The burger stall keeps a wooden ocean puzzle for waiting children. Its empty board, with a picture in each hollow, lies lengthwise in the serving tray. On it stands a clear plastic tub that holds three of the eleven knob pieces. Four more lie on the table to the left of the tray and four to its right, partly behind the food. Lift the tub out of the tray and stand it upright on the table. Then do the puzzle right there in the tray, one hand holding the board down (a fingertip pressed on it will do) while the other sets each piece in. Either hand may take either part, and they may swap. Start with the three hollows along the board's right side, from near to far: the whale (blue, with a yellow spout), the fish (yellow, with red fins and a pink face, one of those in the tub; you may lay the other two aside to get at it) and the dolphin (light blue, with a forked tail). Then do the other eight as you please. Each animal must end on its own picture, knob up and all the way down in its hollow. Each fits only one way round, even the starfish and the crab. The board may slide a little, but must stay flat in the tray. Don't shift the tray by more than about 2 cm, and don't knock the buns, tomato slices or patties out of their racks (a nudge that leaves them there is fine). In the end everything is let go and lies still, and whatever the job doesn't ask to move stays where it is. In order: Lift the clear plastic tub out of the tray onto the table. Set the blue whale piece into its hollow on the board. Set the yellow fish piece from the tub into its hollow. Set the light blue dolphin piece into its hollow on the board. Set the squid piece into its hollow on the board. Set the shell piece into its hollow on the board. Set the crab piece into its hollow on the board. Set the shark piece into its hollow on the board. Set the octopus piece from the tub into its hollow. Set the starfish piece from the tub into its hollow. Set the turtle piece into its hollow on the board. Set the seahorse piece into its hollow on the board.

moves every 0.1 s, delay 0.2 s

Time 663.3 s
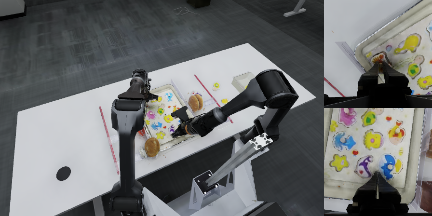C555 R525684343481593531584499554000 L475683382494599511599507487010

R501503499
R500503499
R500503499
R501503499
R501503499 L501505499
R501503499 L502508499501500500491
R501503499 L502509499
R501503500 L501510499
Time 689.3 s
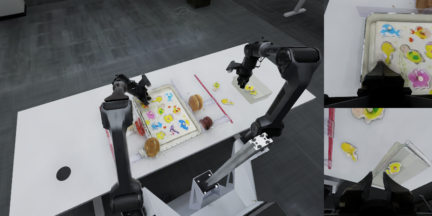C555 R617669405524596489555496583027 L484685394550583525544500410000

R531515521499496497500 L500503499
R521513516499497498500 L500503499
R511509510500497498500 L500503499
R506507505 L500503499
R503506503 L500503499
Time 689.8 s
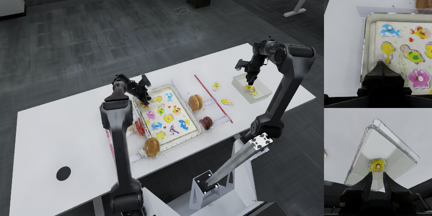C555 R632674415527596489553495584027 L484685394550583525544500410000

R502506503 L500503499
R502505503 L500503499
R502505502 L500503499
R502505502 L500503499
R501503501 L500503499
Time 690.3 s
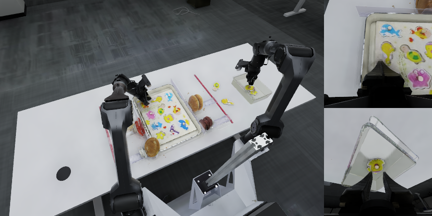C555 R632675415528596489553494585027 L484685394550583525544500410000

L500503499
L500503499
L500503499
L500503499
L500503499
R499507498497506504500 L500503499
R499513497494512508500 L500504499
R499520496494514509500 L500503499
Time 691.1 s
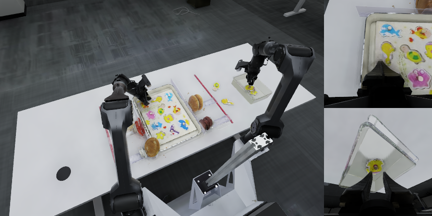C555 R633676416528595490552494585027 L484685394550583525544500410000

R498523493494513508500 L500503499
R498520494496509505500 L500503499
R498515496498506503500 L500503499
R498507499500504502500 L500503499
R498504499500503502500 L500503499
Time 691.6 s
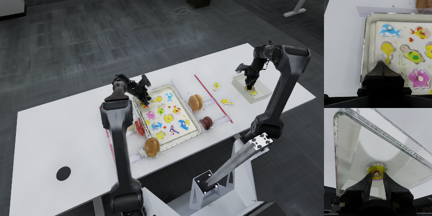C555 R633684414519596480561504579027 L484685394550583525544500410000

R498504499500503501500 L500503499
R498504499 L500503499
R498504499 L500503499
R497504498 L500503499
R498503499 L500503499
R498503499 L500503499
R498503499 L500503499
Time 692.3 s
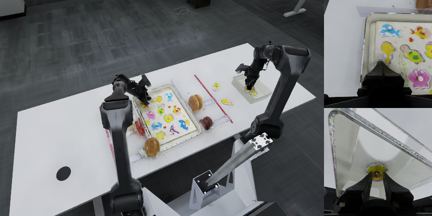C555 R633684414519596480563504578027 L484685394550583525544500410000

R498503499 L500503499
R498503499 L500503499
R499503499 L500503499
R499502498 L500503499
R499502499 L500503499
R499502499 L500504499
R499502499 L500503499
R499502499 L500503499
R499502499 L500503499
R499502499 L500503499
R499502499499499501472 L500503499
R499502499499499501472 L500503499
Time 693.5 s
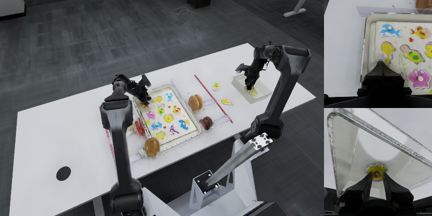C555 R633684414518596480564504577027 L484685394550583525544500410000

R500502498499499500486 L500503499
R501501498499499500491 L500503499
R501501498499499500491 L500503499
R501501498499499500491 L500503499
R501493498 L500503499
R501485498 L500503499
R500465498501499499491 L500503499
R499446499504499499491 L500503499
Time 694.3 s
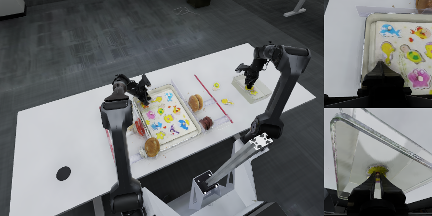C555 R633684414517597481564504577010 L484685394550583525544500410000

R483428493509495499491 L500503499
R467417490515491499491 L500503499
R444430481514486502491 L500503499
R428447473510483504491 L500503499
R420464468505482507491 L500503499
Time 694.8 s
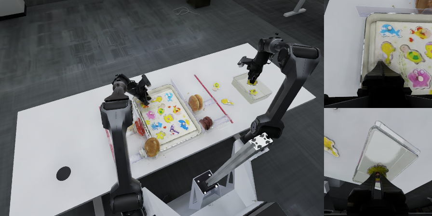C555 R627667411518598489559498580010 L484685394550583525544500410000

R418472466504482508491 L500503499
R417477465502482509491 L500503499
R417480464502482509491 L500503499
R417483463500482510491 L500503499
R417485462499482510491 L500503499
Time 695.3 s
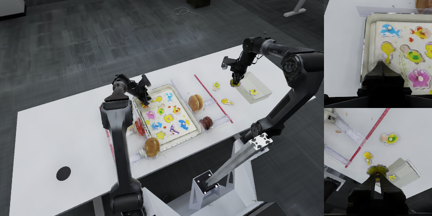C555 R595658398511599497536499593010 L484685394550583525544500410000

R417487463498483509491 L500503499
R417488462498483508491 L500503499
R417490463497483507491 L500503499
R416492464497482506491 L500503499
R416495465498482505491 L500503499
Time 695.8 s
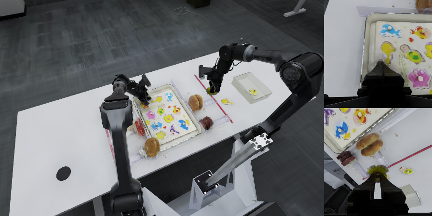C555 R562658382501600493510507599010 L484685394550583525544500410000

R416497464498482505491 L500503499
R417501464499483504491 L500503499
R418505465499483504491 L500503499
R431516470499486502491 L500503499
R444525475498488500491 L500503499
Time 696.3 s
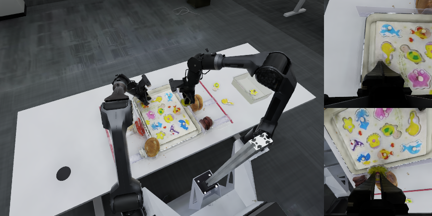C555 R528663368500599488483512598010 L484685394550583525544500410000

R465529485499493500491 L500503499
R479528493501496502491 L500503499
R486517499502499504491 L500503499
R489509501502499505491 L500503499
R491498500502499504491 L500503499
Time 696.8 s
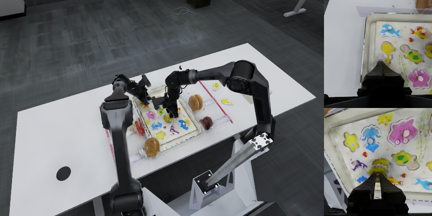C555 R513680359506599484472517594010 L484685394550583525544500410000

R492491500501499504491 L500504499
R493489500501499503491 L500503499
R493489499501498503491 L500503499
R493489500501499503491 L500503499
R493489500501499503491 L500503499
R494489500501499503491 L500503499
R494490500501499503491 L500503499
R495491500 L500503499
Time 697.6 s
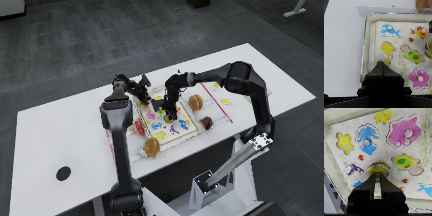C555 R513683359505599485472516595010 L484685394550583525544500410000

R496492501 L500503499
R498494501 L500503499
R499497500 L500503499
L500503499
L500503499
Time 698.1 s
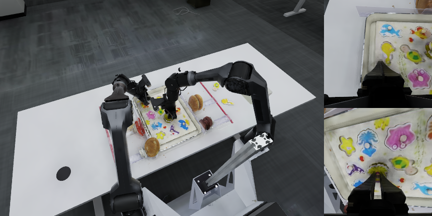C555 R511681360502599486471514595010 L484685394550583525544500410000

L500503499
R502502499502497498491 L500503499
R502505498503495497491 L500503499
R502508499503495497491 L500503499
R502511501502497498491 L500503499
R503512502 L500503499
R504513502 L500503499
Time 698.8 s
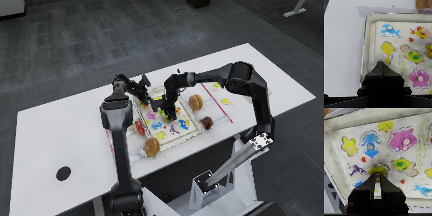C555 R510681358503599487468513594010 L484685394550583525544500410000

R504512502 L500503499
R505511502 L500503499
R505510501 L500503499
R506510501 L500503499
R506509501 L500503499
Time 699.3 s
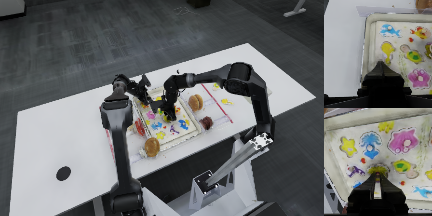C555 R510682358503599488467513594010 L484685394550583525544500410000

R506509501 L500503499
R505508501 L500503499
R503505502 L500503499
R501502502 L500503499
R501502501 L500503499
R501502501 L500503499
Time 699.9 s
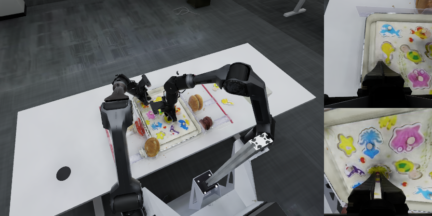C555 R511684358504599488467513593010 L484685394550583525544500410000

R501502501 L500503499
R501502501 L500503499
R501502501 L500503499
R501502501 L500503499
L500503499
L500503499
L500503499
R500501501 L500503499
R500500503 L500503499
R500500504 L500503499
R499500505 L500503499
R499500504 L500503499
R500500504 L500503499
R500500503 L500503499
R500500503 L500503499
R500500503 L500503499
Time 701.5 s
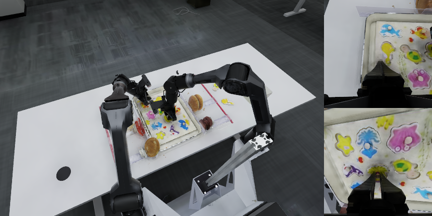C555 R511684359504599488467513593010 L484685394550583525544500410000

R500500503 L500503499
R500500503 L500503499
R499500502 L500503499
R499500501500500500514 L500503499
R500500501500500500508 L500503499
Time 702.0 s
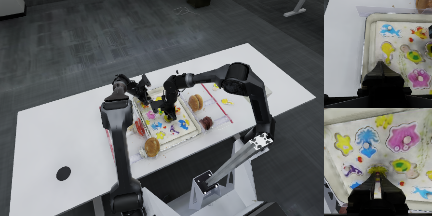C555 R511684360505599488467513593010 L484685394550583525544500410000

R499498500 L500503499
R498497501 L500503499
R498497500 L500503499
R498497500 L500503499
R498496500 L500503499
R498496500 L500503499
R499493500 L500502499
R499489500 L500502499
R499483499500500500510 L500502499
R499478499500500501510 L500502499
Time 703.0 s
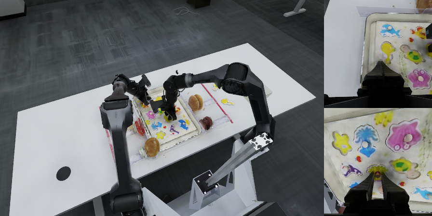C555 R511685360506599488467513593018 L484685394550583525544500410000

R499476498500500501506 L500502499
R500476497 L500502499
R500482497 L500502499
R501486496 L500503499
R501490496 L500502499
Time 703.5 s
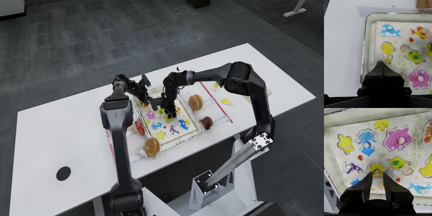C555 R510680361504599489466512593027 L484685394550583525544500410000

R501490496 L500502499
R501491496 L500502499
R501491496 L500502499
R500492497 L500502499
R500495497 L500502499
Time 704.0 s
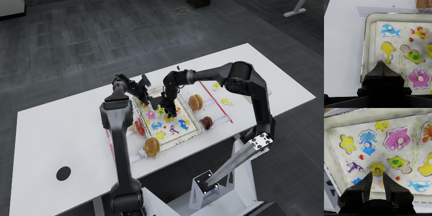C555 R510679361505599489466512593027 L484685394550583525544500410000

R499498498 L500502499
R499499498 L500502499
L500503499
L500502499
L500502499
R501492500 L500502499
R502483501500501500500 L500502499
R512470505501508500500 L500502499
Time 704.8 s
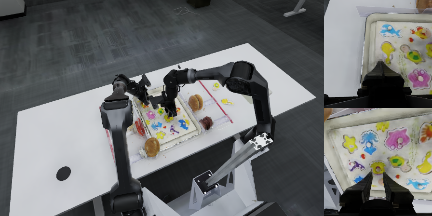C555 R511677361505599489466512593027 L484685394550583525544500410000

R522462509503515501500 L500502499
R542463517504527499500 L500502499
R559469523504536496500 L500502499
R570479527504543494500 L500502499
R574486528504546492500 L500502499
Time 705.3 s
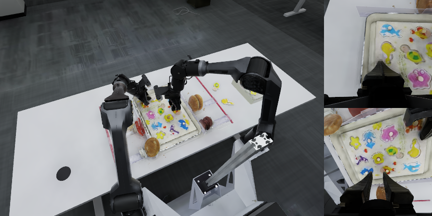C555 R520661364501600492489508599027 L484685394550583525544500410000

R576493528504547492500 L500503499
R576497528504547492500 L500502499
R577501528505547493500 L500502499
R576503528506547494500 L500502499
R575505528507547495500 L500502499
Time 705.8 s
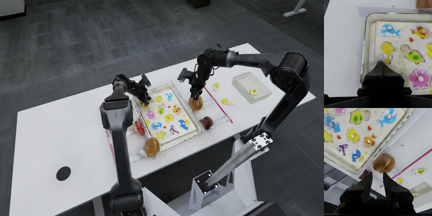C555 R546656375506600495547502588027 L484685394550583525544500410000

R574507529508547496500 L500503499
R573509530509546497500 L500502499
R573511530510546498500 L500502499
R573513529511546499500 L500502499
R573514529511546499500 L500502499
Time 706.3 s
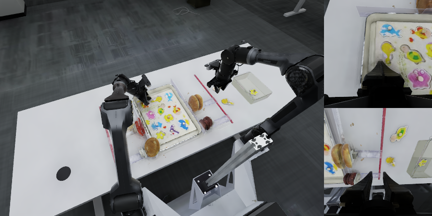C555 R577658386511599498591491540027 L484685394550583525544500410000

R573516529511545499500 L500502499
R573517528511545499500 L500502499
R573522527510544500500 L500502499
R572525526509544501500 L500503499
R568527526509542501500 L500502499
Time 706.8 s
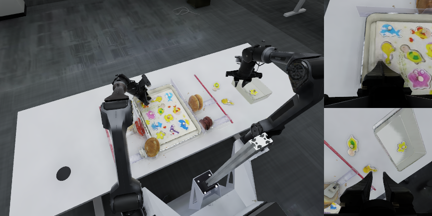C555 R606662399513599505596489474027 L484685394550583525544500410000

R565526527510540501500 L500502499
R555525523509533501500 L500502499
R546525519508527501500 L500502499
R531523514506518500500 L500502499
R520521510504511500500 L500502499
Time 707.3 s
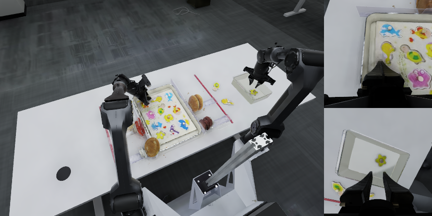C555 R634672408516598508563496423027 L484685394550583525544500410000

R511515506502505500500 L500503499
R506509504 L500502499
R504506503 L500502499
R503505502 L500502499
R503505502 L500502499
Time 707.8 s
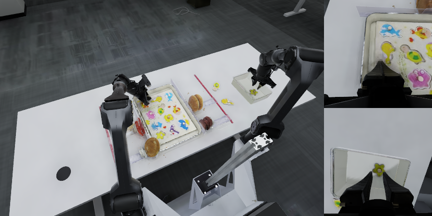C555 R638676410516598510555499417027 L484685394550583525544500410000

R503505502 L500502499
R503504501 L500502499
R502502501 L500502499
L500503499
L500502499
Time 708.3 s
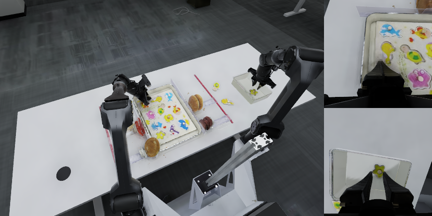C555 R639677411517598510555499417027 L484685394550583525544500410000

L500502499
L500502499
L500502499
R501508498 L500502499
R502515496 L500502499
R501522495 L500502499
R500526493 L500502499
R499522494 L500502499
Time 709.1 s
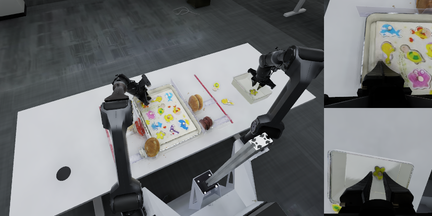C555 R640679411517598511556500417027 L484685394550583525544500410000

R499517495 L500503499
R499510496 L500502499
R499505496 L500502499
R499503495 L500502499
R499503495 L500502499
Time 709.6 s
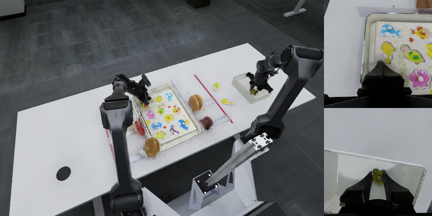C555 R640685411517598511556500417027 L484685394550583525544500410000

R499503495 L500502499
R498503495 L500502499
R499503495 L500502499
R499502496 L500502499
R499502496 L500502499
R499502496 L500502499
R499502496 L500503499
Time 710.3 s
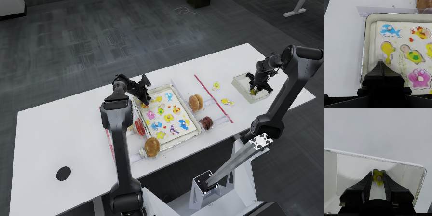C555 R640686411517598511556500417027 L484685394550583525544500410000

R499502497 L500502499
R499502497 L500502499
R499501497 L500502499
R499501497 L500503499
R499501498 L500503499
L500502499
L500502499
L500502499
R500501499500500500472 L500502499
R500501499500500500472 L500503499
R500502499500500500482 L500502499
R500502500500500500491 L500502499
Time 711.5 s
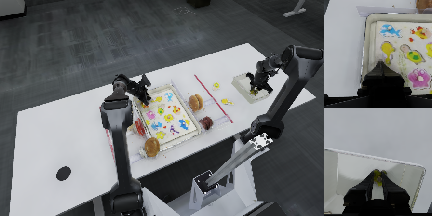C555 R640685410517598512556500417010 L484685394550583525544500410000

R500502500500500500491 L500502499
R500502500500500500491 L500502499
R500494500 L500503499
R500487500 L500502499
R499470500 L500502499
R499452500500499500491 L500502499
R487435498500491499491 L500502499
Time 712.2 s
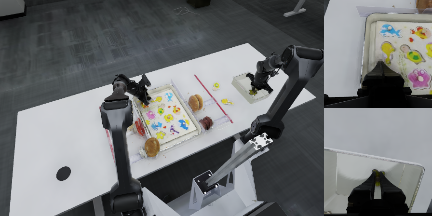C555 R640685409517598510555499417010 L484685394550583525544500410000

R475425498501484499491 L500502499
R456436489499474499491 L500503499
R443451482497467500491 L500502499
R435467475496462501491 L500502499
R433477471495461501491 L500502499
